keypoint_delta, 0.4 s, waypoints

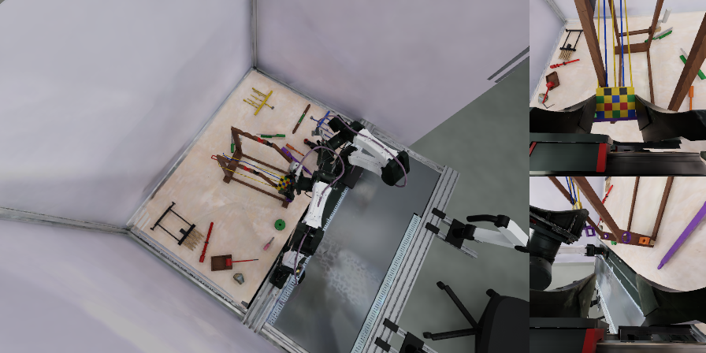R 268 1143 400, -78 34 -53, 6 87 48, 79. L 89 1089 284, -88 39 28, 37 19 91, 72. Camera 1298, 1 96 28, 100 -1 0

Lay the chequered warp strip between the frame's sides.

R500500500500496498500504502 L486465503489491472518516545
